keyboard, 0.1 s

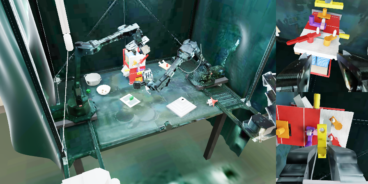R 39 771 1187, -41 7 91, -11 -99 3, 13. L -1 633 1230, 4 93 35, -84 23 -50, 43. Camera 936, 0 62 78, 100 0 0

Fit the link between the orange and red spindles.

R> a4 r1 w4 i1 j1 x13 L> f7 k1 e1 j2
